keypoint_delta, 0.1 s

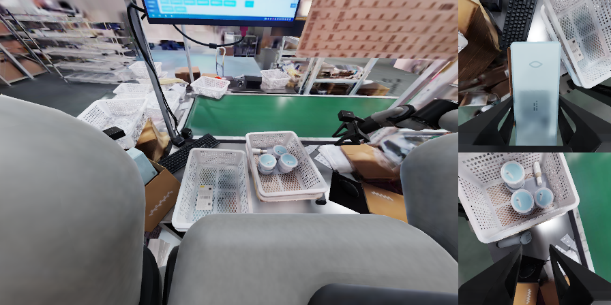R 481 364 430, -39 88 26, 30 -14 94, 47. L -369 363 263, 17 94 29, 87 0 -48, 60. Base. Camera 678, 1 73 69, 100 -2 0

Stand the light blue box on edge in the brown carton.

R500500500498501496501499505 L499542499463500520535500480
